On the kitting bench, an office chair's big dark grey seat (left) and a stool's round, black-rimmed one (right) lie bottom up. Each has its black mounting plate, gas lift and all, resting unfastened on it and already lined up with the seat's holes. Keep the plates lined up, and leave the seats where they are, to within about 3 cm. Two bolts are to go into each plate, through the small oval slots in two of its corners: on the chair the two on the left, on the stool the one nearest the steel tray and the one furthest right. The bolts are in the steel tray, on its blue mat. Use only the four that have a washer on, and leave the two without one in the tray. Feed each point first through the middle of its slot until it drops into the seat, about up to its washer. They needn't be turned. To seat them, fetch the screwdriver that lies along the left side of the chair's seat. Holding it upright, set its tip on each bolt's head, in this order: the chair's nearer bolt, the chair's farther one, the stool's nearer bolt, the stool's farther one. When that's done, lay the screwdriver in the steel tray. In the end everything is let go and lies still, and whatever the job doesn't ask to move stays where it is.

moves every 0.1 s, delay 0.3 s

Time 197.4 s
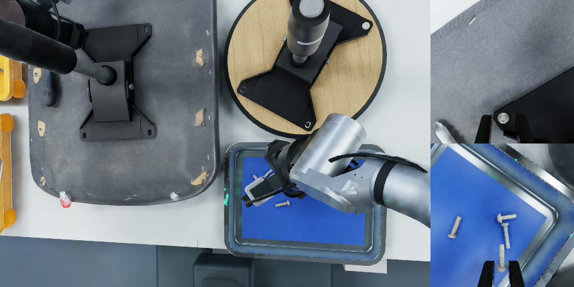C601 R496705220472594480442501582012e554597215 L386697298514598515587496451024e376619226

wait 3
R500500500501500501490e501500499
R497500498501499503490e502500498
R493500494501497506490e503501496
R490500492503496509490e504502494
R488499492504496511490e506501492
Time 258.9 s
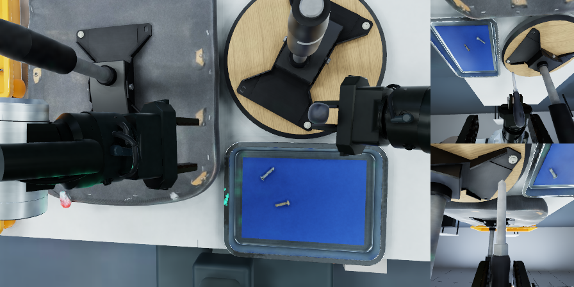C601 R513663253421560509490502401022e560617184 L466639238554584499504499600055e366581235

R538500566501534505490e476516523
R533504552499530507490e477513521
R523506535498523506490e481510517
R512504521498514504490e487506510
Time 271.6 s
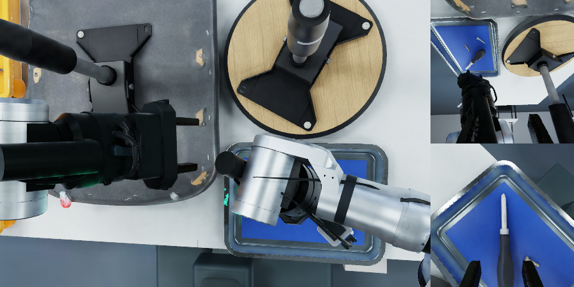C601 R515688207535588468432500427043e551614207 L466639238554584499504499600055e366581235

hold
hold
hold
hold
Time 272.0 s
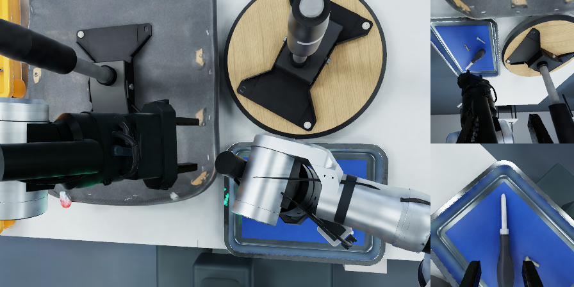C601 R515688207535588468432500427043e551614207 L466639238554584499504499600055e366581235

done
